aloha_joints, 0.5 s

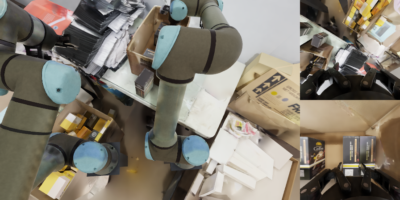R joints 80 -59 80 -111 -90 108, 697 -206 120, 0 0 -100, 88 -48 0, 68. L joints 72 -127 113 -103 -82 -14, 371 271 410, 48 0 -88, 2 100 1, 87. Camera -45 -8 871, 38 -4 -92, -6 -100 2
[1.259, -2.216, 1.965, -1.803, -1.427, -0.247, 0.99, 1.388, -1.030, 1.389, -1.931, -1.573, 1.892, 0.78]

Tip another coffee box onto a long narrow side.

[1.259, -2.216, 1.965, -1.803, -1.427, -0.247, 0.99, 1.387, -1.079, 1.377, -1.868, -1.572, 1.935, 0.77]
